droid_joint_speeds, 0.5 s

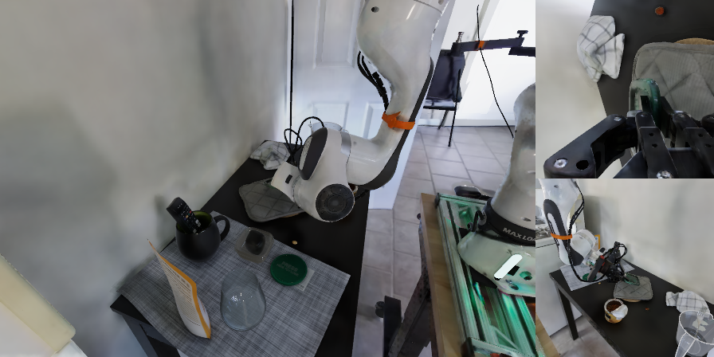R joints 8 21 7 -140 -100 119 60, 513 -56 87, 48 -75 -46, -38 29 -88, 8. Camera 309 569 530, 34 -76 -55, -92 -39 -3

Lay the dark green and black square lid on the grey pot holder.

[0.00, 0.09, -0.01, 0.04, -0.05, -0.02, 0.05, 1.00]
